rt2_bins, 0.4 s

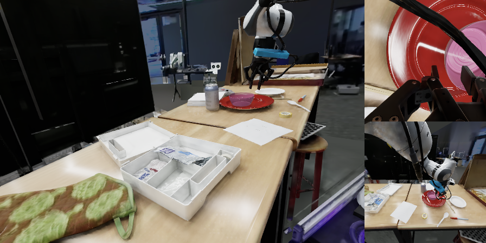R 562 -187 87, 10 15 -98, 56 81 18, 36. Camera -55 579 286, 82 -46 -35, -52 -85 -10

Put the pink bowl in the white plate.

0 126 134 104 128 128 128 157
